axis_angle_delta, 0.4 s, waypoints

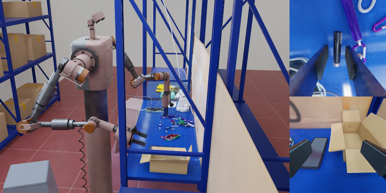R 371 -407 115, 94 1 -34, 1 -100 -3, 78. L 471 184 22, 0 -1 -100, -15 -99 1, 27. Camera 518 -1777 867, -10 93 -34, 99 10 0

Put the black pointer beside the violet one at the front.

right rotation: 0.00 1.00 0.00 0.1
left position: 0.0 0.1 -1.0; rotation: 0.57 0.56 -0.60 0.1; gripper: 2.2
